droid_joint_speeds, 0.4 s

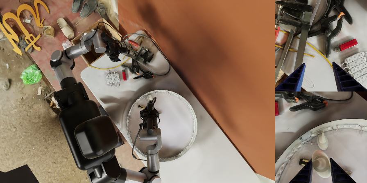R joints -47 -47 42 -124 -57 70 -81, 360 -3 164, 29 57 -77, 89 -45 0, 31. L joints 6 58 27 -115 75 88 116, 320 398 159, 35 -25 -90, -58 -82 0, 52. Camera 269 1 1474, 4 9 -99, 91 -41 0

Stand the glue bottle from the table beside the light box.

[0.68, -0.56, -0.57, -0.23, 0.01, -0.19, 0.19, 1.00, 0.00, 0.00, 0.00, 0.00, 0.00, 0.00, 0.00, 0.51]
